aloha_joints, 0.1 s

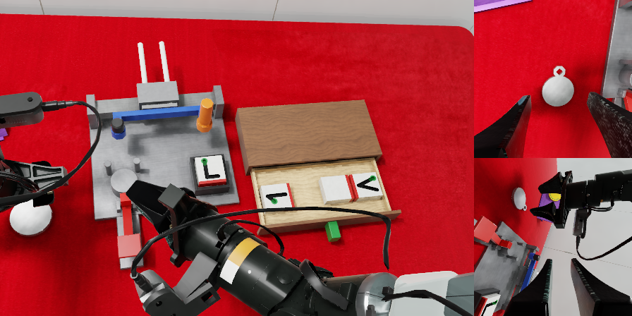R joints 65 94 -26 22 -49 -110, 236 15 163, 65 71 -26, 7 29 96, 25. L joints -20 95 -46 -8 33 -20, 294 184 60, 22 -6 -97, 9 -99 8, 74. Camera 4 4 690, 46 -17 -87, -11 -99 13
[-0.353, 1.655, -0.804, -0.133, 0.578, -0.341, 0.74, 1.133, 1.633, -0.453, 0.376, -0.862, -1.922, 0.25]

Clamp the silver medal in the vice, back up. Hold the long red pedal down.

[-0.391, 1.731, -0.892, -0.093, 0.707, -0.380, 0.74, 1.133, 1.633, -0.453, 0.376, -0.862, -1.922, 0.26]
